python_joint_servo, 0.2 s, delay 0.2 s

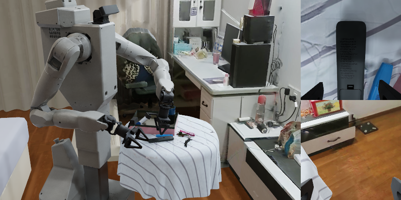R joints 32 -3 -3 126 -5 -25 0, 439 -254 118, 93 -2 -36, -2 -100 0, 89. L joints 54 36 -83 -102 -20 8 79, 440 11 67, -15 -11 -98, -55 83 -1, 61. Camera 964 -1594 876, -32 88 -34, 94 34 0
right.servo_j([0.553, -0.054, -0.057, 2.192, -0.081, -0.441, -0.006])
right.gripper.move(0.089)
left.servo_j([0.940, 0.628, -1.449, -1.780, -0.350, 0.140, 1.386])
left.gripper.move(0.061)

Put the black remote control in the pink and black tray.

left.servo_j([0.923, 0.613, -1.473, -1.756, -0.373, 0.136, 1.358])
left.gripper.move(0.054)
